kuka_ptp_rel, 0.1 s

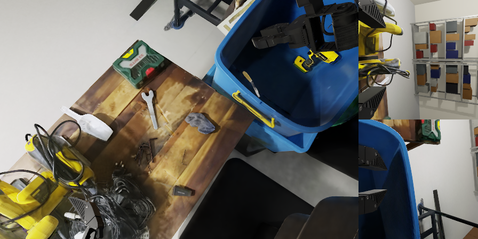R joints 44 -44 -67 -133 -100 70 -32, 337 -508 183, 63 -12 -76, -19 -98 0, 40. L joints 6 8 14 -156 12 70 -11, 482 234 269, 95 -15 -28, -15 -99 0, 108. Camera 282 27 764, 18 -25 -95, -82 -58 0

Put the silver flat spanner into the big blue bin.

R: PTP_REL {A1 -1.55, A2 -0.79, A3 4.49, A4 -2.82, A5 -0.90, A6 -4.36, A7 -5.32}
R: GRIP(39.6)
